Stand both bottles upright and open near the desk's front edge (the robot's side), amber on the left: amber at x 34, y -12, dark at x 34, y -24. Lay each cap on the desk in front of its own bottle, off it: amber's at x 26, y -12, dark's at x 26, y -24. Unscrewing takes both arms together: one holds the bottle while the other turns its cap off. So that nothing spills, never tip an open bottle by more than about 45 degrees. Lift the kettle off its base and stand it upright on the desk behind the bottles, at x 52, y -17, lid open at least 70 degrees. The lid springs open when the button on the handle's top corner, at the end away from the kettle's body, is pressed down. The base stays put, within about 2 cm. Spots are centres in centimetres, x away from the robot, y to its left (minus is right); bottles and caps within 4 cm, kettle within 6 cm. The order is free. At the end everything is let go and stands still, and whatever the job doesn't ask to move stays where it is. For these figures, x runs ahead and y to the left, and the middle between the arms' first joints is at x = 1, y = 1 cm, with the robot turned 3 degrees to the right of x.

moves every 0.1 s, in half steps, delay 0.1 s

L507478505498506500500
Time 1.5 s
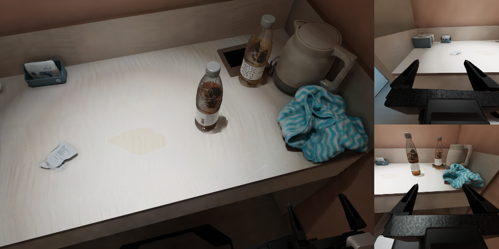C559 R565636290482498598598498518101 L403636256474495596597504526101

L512456513496510499500
L524416535494520499500
L532392553490528498500
L538390577488530500500
L545400593488532500500
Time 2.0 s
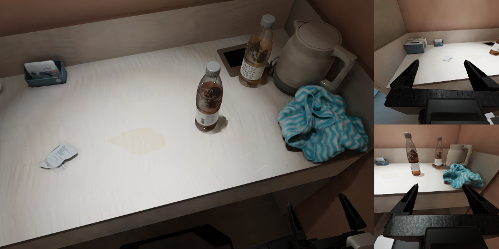C559 R565636290482498598598498518101 L410616265493500600600504507101

L550420606488528500500
L559432614488528500500
L570452618488528500500
L574464621490524500500
L584482619489524502500
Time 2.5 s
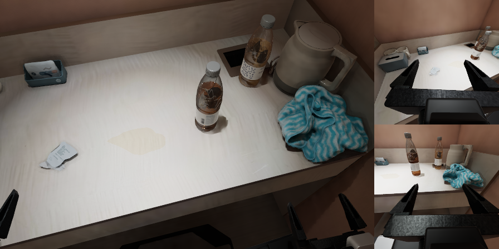C559 R565636290482498598598498518101 L424601291516508598599503484101

L587492617489524502500
L594508611489522502500
L599520608491522502500
L607534599491522502500
L606544593491520502500
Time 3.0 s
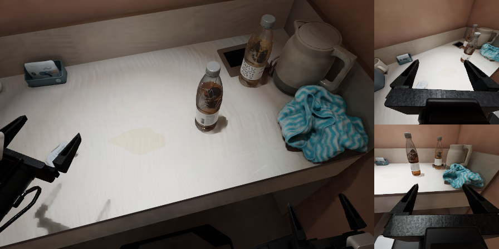C559 R565636290482498598598498518101 L447602317534515593594502466101

L610554581491520502500
L611562575491518502500
L613572566491518502500
L613578559493518503500
L611586549493518505500
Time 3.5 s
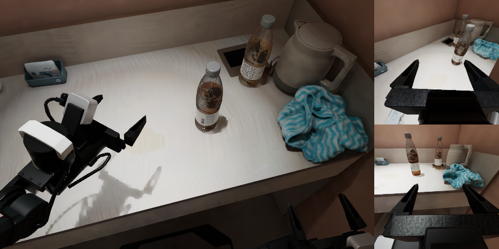C559 R565636290482498598598498518101 L473616333548521585587501451101

L610590540493518505500
L608594530493518503500
L606600523493516503500
L579582514495512503500
L558562507496508501500
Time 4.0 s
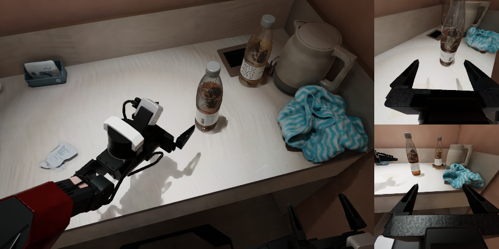C559 R565636290482498598598498518101 L498638340558528576579500439101

L527526506
L509506506
L499500504
hold
hold
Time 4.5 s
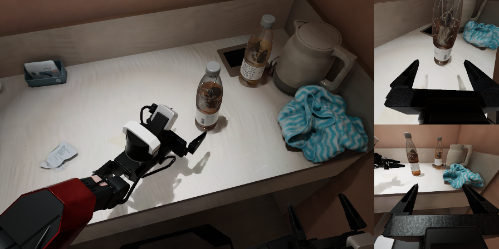C559 R565636290482498598598498518101 L501641340560528575578499438101

L499500504
hold
hold
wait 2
L511506508
L523510517
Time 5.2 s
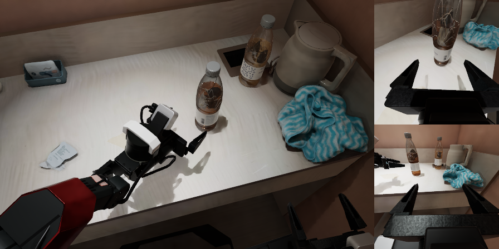C559 R565636290482498598598498518101 L502641341560527575578499438101

L538516532
L553520543502502500500
L553520549504504499500
L547520550505502497500
L533514539
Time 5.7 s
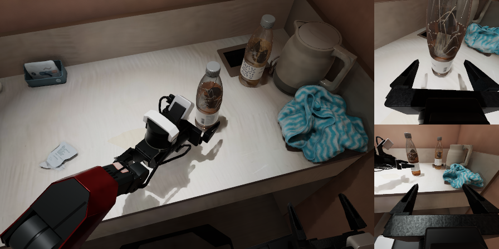C559 R565636290482498598598498518101 L512645351561525576578500438101

L525510527
L514502513500502498460
L507498504502502498460
L502498498502500500460
L500500500500500500460
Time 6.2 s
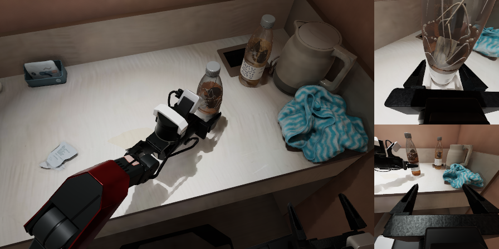C559 R565636290482498598598498518101 L515646354561524575578499437064

L500500500500500500460
L498502500500500500460
L500502500500500500460
hold
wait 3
R496478497492496498460 L498488498
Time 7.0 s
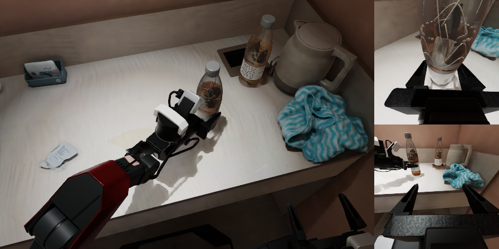C559 R565636290482498598598498518101 L515646354561524575578499437063

R493454495484494497460 L499474496
R481406504471486492467 L494464489511500508490
R474378515458482487486 L491456482524500515490
R460368539450478486495 L490458480536502522490
R447376559446478483500 L492458478546504524490
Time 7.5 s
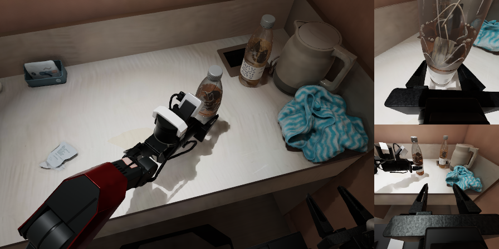C559 R562618289473518595596498528055 L514646352559525577577513437063

R432396584443478478500 L492462478548502524490
R416406602442476476500 L491464476549502522490
R393434615438474471500 L494464480538502516490
R378456629436474471500 L495464485527500507490
R361496631435474467500 L498464491516500501490
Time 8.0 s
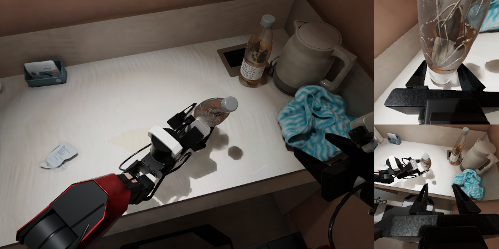C559 R547595306464557574589497545055 L512645347557512581567551445063

R349528633436474465500 L500464498509500496490
R363548611445476469500 L500464500507500493490
R382560591455480473500 L502464500507500493490
R421554560469488482500 L502464500507500493490
R459536533484494491500 L502464500507500493490
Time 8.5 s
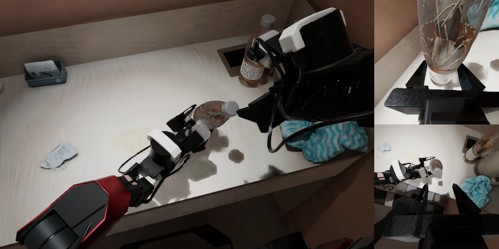C559 R525600325468582547582498557055 L512645346557512581566552446063

R490514508495498497500 L500466500507500495490
L502470500507500495490
L500478500
L500492500
hold
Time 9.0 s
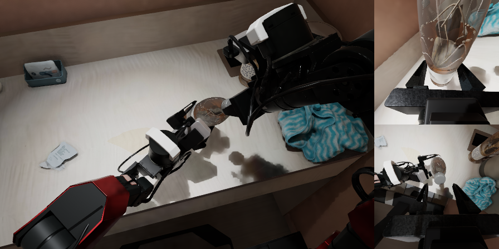C559 R524602325470584544582499558055 L512640346557508582567552448063

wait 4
R497510504
R495518507
R492532511
R489538516
R489540516
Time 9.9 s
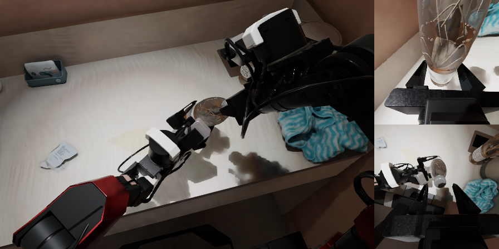C559 R522607328469584545582499558055 L512641346557508582567552448063

R489538516
R493524507498500500460
R498510502498500500460
R498502500500500500460
R500500500500500500470
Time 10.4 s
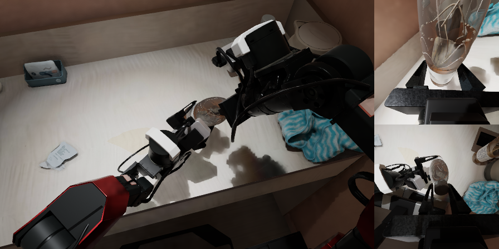C559 R521612330469584544581499558031 L512641346557508582567552448063

R498500500500500500470
R500500500502500500470
R500500500514464480490
R500498500528426461490
R498500500532414453490
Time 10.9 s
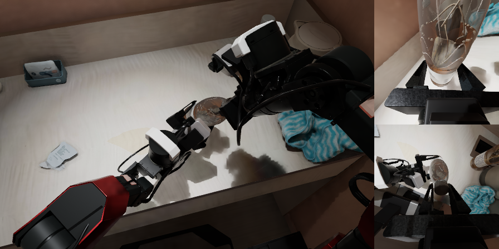C559 R521612330469584545562482576031 L512640346557507582568553448063

R500502500532416453490
R500500500531416455490
R500500498531416455490
R502500498531416455490
R502498498532416453490
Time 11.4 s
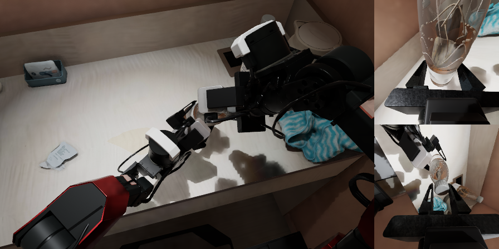C559 R521612329469584545486449585031 L512640346557507582568553448063

R503496496532416453490
R502496498531416455490
R500496498531414455490
R502496498532414453490
R505486493520442469490
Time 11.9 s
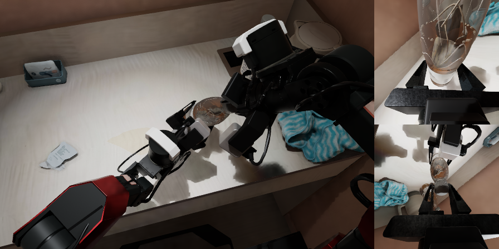C559 R521610329469584545411458517031 L512641347557508582568553448063

R508478489509472484490
R509478487506484491490
R508482491505488493490
R505492495501492496490
R502496498
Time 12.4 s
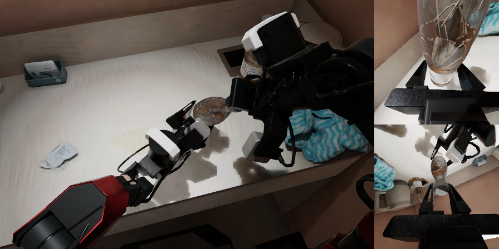C559 R523605326468583545406465499031 L512641347557508582568553448063

hold
R502506502
R502506502
R502506502
R502504500
hold
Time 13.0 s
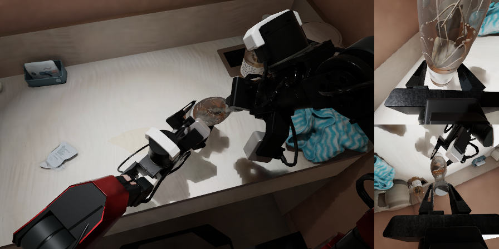C559 R523605326468584545406465499031 L512641347557508582568553448063

hold
hold
R508514489495498495490 L497500504491500494490
R518530479490496490490 L495500505484500489490
R535562460479492482490 L487496512470496478490
R545584448470490476490 L482492517461494470490
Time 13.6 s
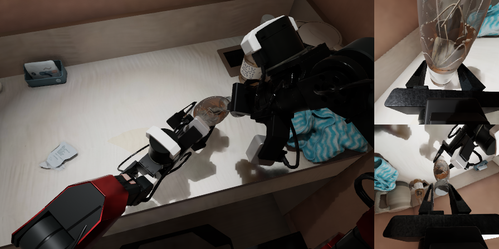C559 R525610324472588539405470498031 L512642346558512581570543443063

R540604461467488473490 L480490520458494467490
R531620480467488471490 L480490520458494467490
R524630495469490471490 L484492517468496477490
R518638500467488471490 L487492514479498484490
R514626503472490476490 L493494507489498492490
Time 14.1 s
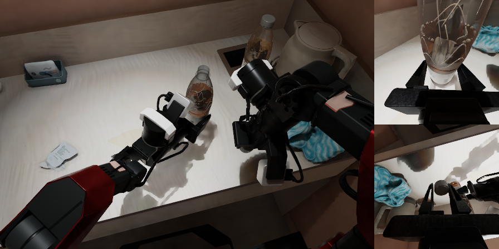C559 R533639317492599510401493491031 L508641350560525576579501438063

R512616502477494481490 L495496505
R505594503488498489490
R504576503495500495490
R502552500
R502538498
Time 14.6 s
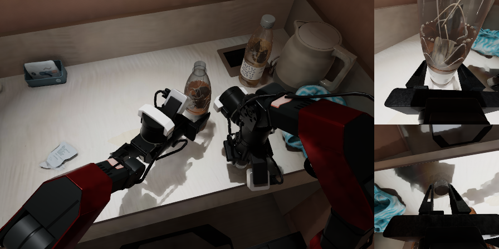C559 R534660318500600500401500489031 L508641351560526576579500438063

R502518500500500500522
R502506500500500500522
R500500502502500500518
hold
hold
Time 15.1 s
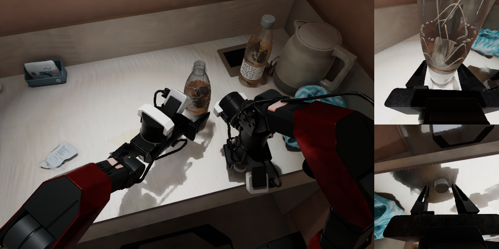C559 R535662318500600500401500489051 L508641351559526576579500439063

hold
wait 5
R504484501
R506466501
R511434518505520505500
R513410535512542511500
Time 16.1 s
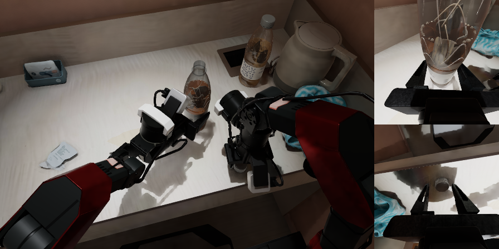C559 R536658318500600500400500493051 L508641351559526576579500439063

R513408558519564518500
R513418568522578521500
R516426573522582525500
R518430571521582527500
R523432570520582531500
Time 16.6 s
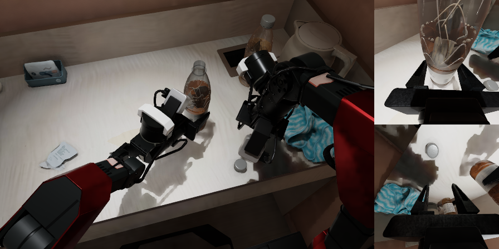C559 R539640333490598518415483549051 L508641351559526576579500439063

R523434568518580532500
R525436568520578535500
R523438570519576536500
R521444567518576540500 L516502491500504500490
R521446569518574542500 L532502484500506500490
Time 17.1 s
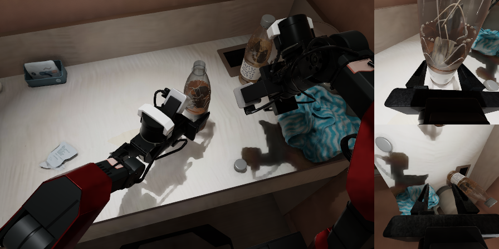C559 R544625349484589543478455586051 L508641351559526576579500439063

R519452567518572544500 L566506468500512500490
R516454571517570548500 L595514452500518500490
R513462570516568552500 L609520444498522500490
R510466571516566554500 L607522444498522500490
R509468569515562558500 L571528463500514500490
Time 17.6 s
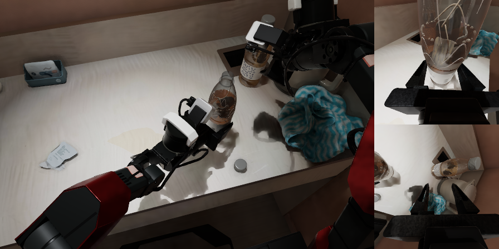C559 R548612367484572568561453564051 L527642341569525568570500429063

R507470569514558560500 L536534481500506500490
R509468565516554562500 L509528498498502502539
R508466563516552564500 L500516502498500502539
R509474547513538549500 L500508500500500502532
R505486534508524532500 L498532498495500507513
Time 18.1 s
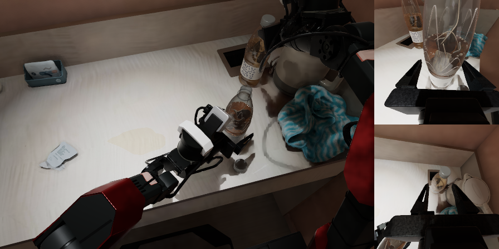C559 R549603382485552584597492522051 L532639339572518567568500427099

R503494517505512517500 L498550498490500508500
R503500507 L496552497490500508500
L498540498493500507500
L498524498495500505500
L500508498
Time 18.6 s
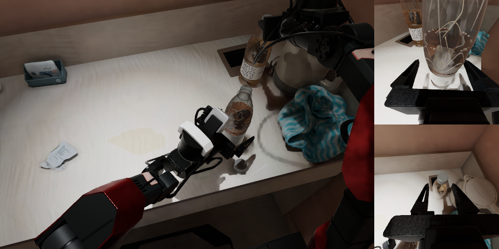C559 R550602384486550586599499517051 L532644339571523567568500427100

hold
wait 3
R502510509 L484496487
R504522519500502500500 L471488472
R502538539 L444472446
R497550555 L423458425
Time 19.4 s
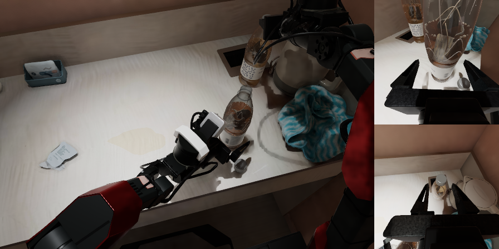C559 R550604387487548587599499516051 L526644334571525566569500427100

R496546550 L432464433
R494534540 L448476453
R496516520498500500460 L472492478
R498506508500500500460 L487500491
R498500502500500500462
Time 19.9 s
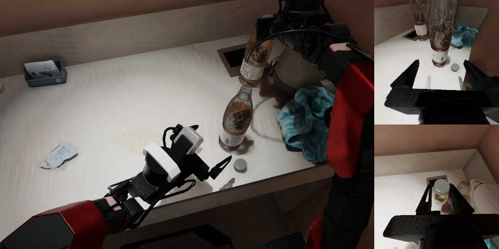C559 R550612395487551585599499515033 L516639324571525566568500427100

R498500500500500500467
R498498500500500500467
R498498500500500500467
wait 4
R495488495500498500490 L484500509500496500500
R489476492 L468500518500492500500
R467462473502492498490 L436502536500486500500
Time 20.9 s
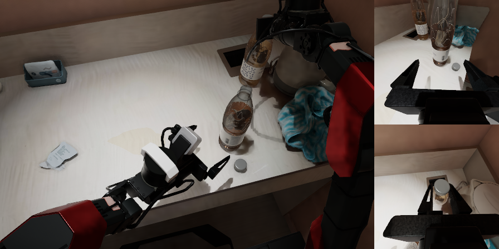C559 R550612394487553584599499515033 L513639325569525568570500428100

R441450458504486501490 L413502548500480500500
R417450436506476501490 L399506555500478500500
R404452428510472502490 L400504551500478500500
R405456422512472502490 L423504540500482500500
R405456422511474504490 L445502528500488500500
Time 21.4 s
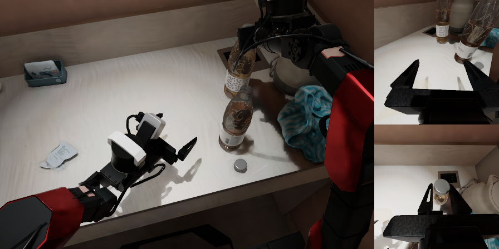C559 R532611381474556579595500531033 L492640337557525578581499441100

R407458422511474504490 L475500513500494500500
R405458424513472505490 L491500504
R405460424511472504490
R407462424511474504490
R407464424511474506490
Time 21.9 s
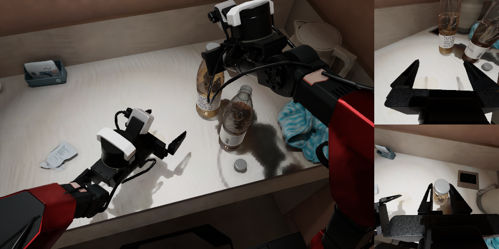C559 R509610364457555572586499551033 L489640339555525580582499443100

R407466422509472506490
R419466427509474506490
R431466429509478506490
R444468432509480508490
R450466435509480508490
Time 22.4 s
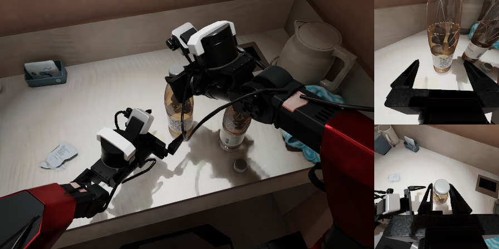C559 R490610347444555562574499567033 L489640339555525580582499443100

R465464450509486508490
R475464462509490508490
R488466479507494507490
R495468493507498507490
R500468498509500508490
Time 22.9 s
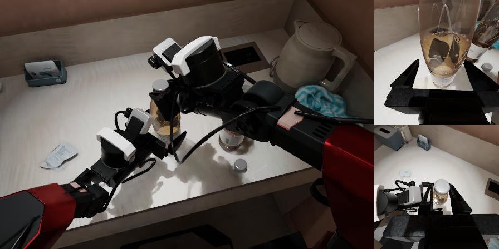C559 R485609339440555558569499573033 L489640339555524580582499443100

R500468500509500508490
R500468500507500507490
R498466500507500507490
R500472500507500505490
R500484500
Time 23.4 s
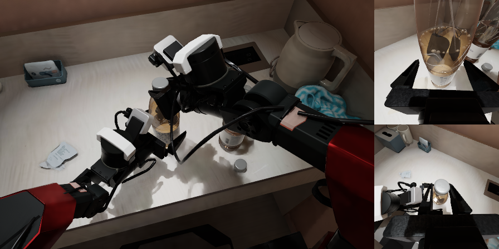C559 R485606339438552559569499573033 L489640339555524580582499443100

R500494500
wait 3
L495500503
L493500505
L493500505500500500460
L498502502500500500460
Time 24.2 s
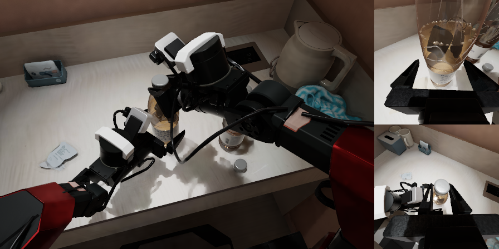C559 R485605339438551559569499573033 L488640340555524580582499443087

L500502500500500500460
L500502500500500500460
L498502500500500500460
L498502500500500500460
L500502502500498500460
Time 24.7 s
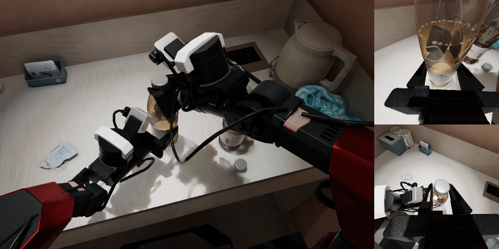C559 R485605339438551559569499573033 L488640339556524579582499442061

L500502502500500500460
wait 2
R500502500500500500522
R500500500500500500522
R500500500500500500519
R500516498 L504478501507500497490
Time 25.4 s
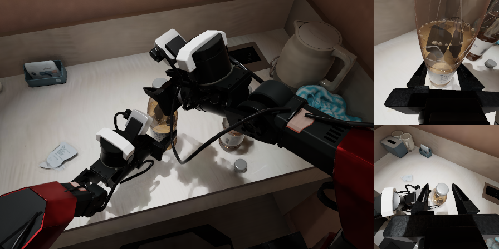C559 R485602339436548561569499573054 L487646339554530578582499443061

R500522500495500495500 L506464501509500494490
R500516500 L506472499507500495490
R500510500 L504488499
R503498496
R510482492
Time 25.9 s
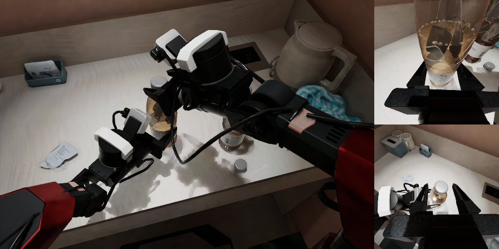C559 R485603339438550560569499573054 L487641339555525580582499443061

R525458476498500498500
R536440464496500497500
R553462447485500485500 L502500498507502507490
R566490438475498473500 L505498495513502515490
R573516429466498465500 L513500488523502527490
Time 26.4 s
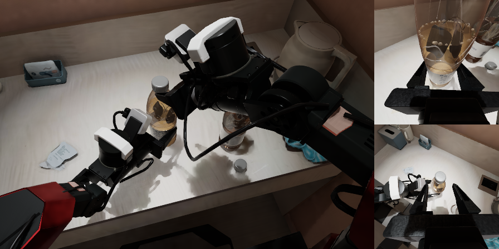C559 R496598328445565553569499573054 L487640340554524581582506443061

R576520427466500465500 L518504481531504539490
R558520444473500472500 L521506476535506542490
R540512461482500480500 L521508478535506540490
R518506483492500490500 L514512482524504531490
R503502495 L511512488516502522490
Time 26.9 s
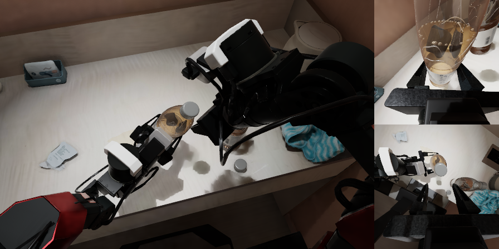C559 R509602316461584538569500573054 L492640335550516585570549449061

L503508495506500509490
L500506498
L498508500
L498508500
L498506500
L500506500
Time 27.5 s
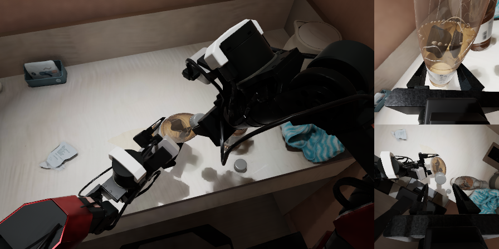C559 R509602316461584538569499573054 L493640334550515585568554450061

hold
hold
hold
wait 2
R497510504
R496520507
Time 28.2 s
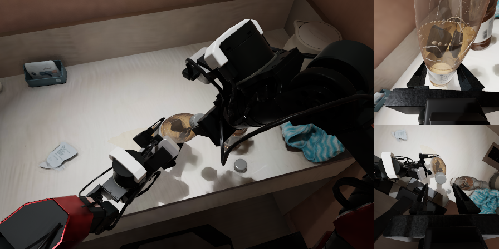C559 R508602316460584538569499573054 L493641334550516585568554450061

R492532511
R489538514
R489534514
R487532514
R493518507500498502460
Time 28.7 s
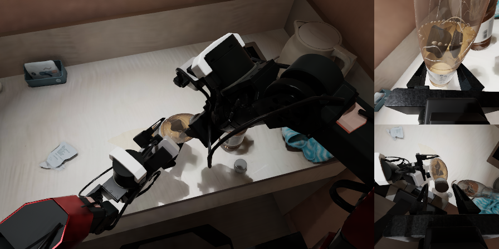C559 R505611320461584537569499573054 L493641334550516585568554450061

R500506502500498502460
R502496500502500502460
R502494500502500502467
R502494500502500500467
R502494500502500500467
